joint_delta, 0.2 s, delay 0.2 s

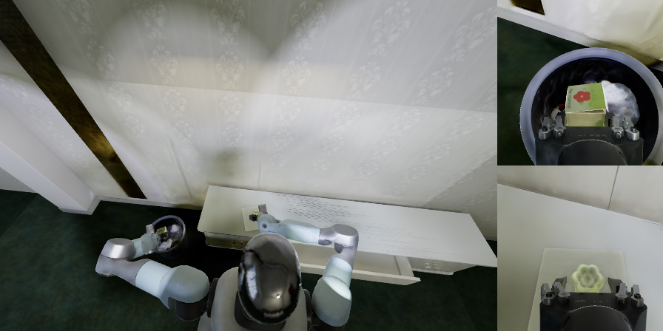R joints 5 63 -66 100 109 -17 61, 520 18 336, 54 17 -82, 31 -95 0, 70. L joints 6 -18 85 -66 -119 0 -3, 378 642 158, 43 18 -88, 39 -92 0, 57. Camera -76 48 1556, 63 4 -77, 10 -99 3

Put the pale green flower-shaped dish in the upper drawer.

R498500502501499499500499 L572444446592498503528495
